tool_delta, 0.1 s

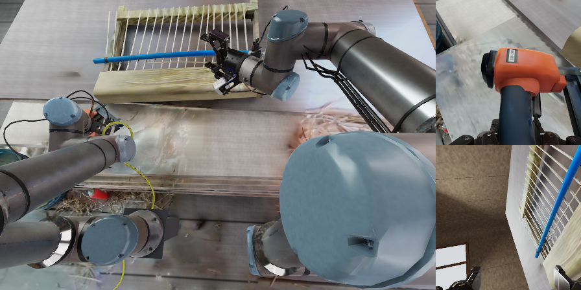R -54 487 504, -74 22 64, 7 96 -25, 88. L -527 712 316, -37 91 20, 60 6 80, 43. Camera 866, -2 94 34, 100 2 0

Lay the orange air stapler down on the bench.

R500500500500500500500 L494501515500500500460
